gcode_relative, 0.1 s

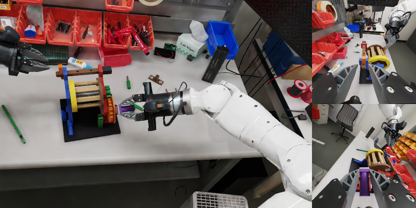R 464 -33 176, 6 89 -45, 79 23 57, 23. L 565 220 225, 23 -83 -50, -96 -28 3, 26. Camera -15 -8 858, 60 -15 -79, 0 -98 18

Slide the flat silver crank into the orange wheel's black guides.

T1 G91 G1 X1.2 Y0.4 Z-1.9 A0.0 B0.0 C0.0 S0.0
T2 G91 G1 X0.0 Y0.0 Z0.0 A0.0 B0.0 C0.0 S25.4
